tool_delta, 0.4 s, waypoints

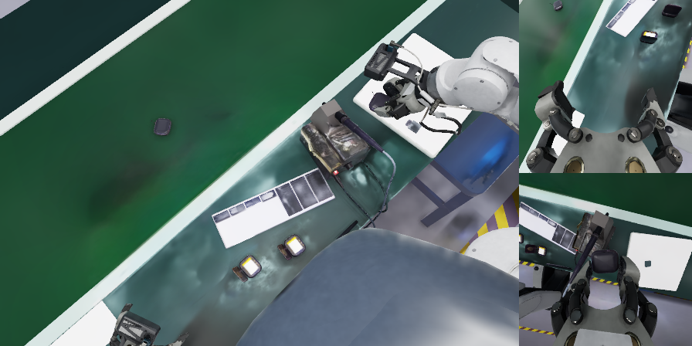R 266 776 439, -42 87 27, 55 0 83, 47. L -210 911 6, 25 57 78, 91 15 -39, 121. Camera 1017, 0 94 34, 100 0 0

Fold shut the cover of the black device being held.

R473540520492499514490 L500500500500500500499
